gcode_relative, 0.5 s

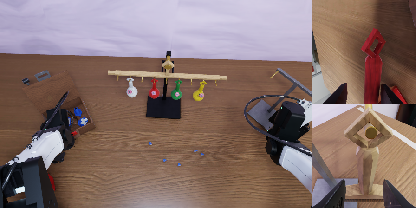R 408 -427 156, 59 -70 -42, -76 -65 2, 38. L 274 452 67, -7 71 -70, 4 -70 -71, 38. Camera 66 59 849, 47 -1 -88, 1 -100 2

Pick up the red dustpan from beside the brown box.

T1 G91 G1 X3.3 Y-4.1 Z-1.5 A0.0 B0.0 C0.0 S38.0
T2 G91 G1 X-0.8 Y-0.5 Z0.0 A0.2 B-0.1 C0.3 S33.5
